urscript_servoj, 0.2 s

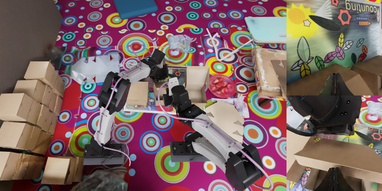R joints 28 50 24 -6 10 7, 279 -119 162, 82 22 -53, 26 -97 0, 0. L joints -36 125 96 -29 16 -36, 409 -125 95, 25 -53 -81, -16 -85 50, 0. Camera -138 8 919, 46 0 -89, -3 -100 -2
servoj([0.4804, 0.8738, 0.4122, -0.1035, 0.1772, 0.1180]) # right
rq_move(255) # right
servoj([-0.6225, 2.1823, 1.6746, -0.5051, 0.2860, -0.6199]) # left
rq_move(255) # left

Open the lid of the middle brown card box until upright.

servoj([0.4918, 0.8507, 0.4235, -0.1384, 0.1918, 0.1163]) # right
servoj([-0.5979, 2.1491, 1.6944, -0.4918, 0.3083, -0.5916]) # left
